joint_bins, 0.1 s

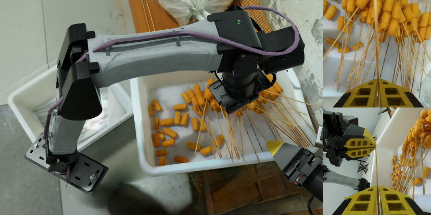R joints 13 52 15 18 -57 52, 208 -119 188, 32 93 -17, 31 -27 -91, 3. L joints -51 113 112 -75 -2 -107, 269 -20 195, 18 -16 -97, 80 -55 24, 2. Camera -78 -16 802, 38 21 -90, 47 -88 0

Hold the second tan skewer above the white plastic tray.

128 128 128 128 128 128 4 128 128 128 128 128 128 59
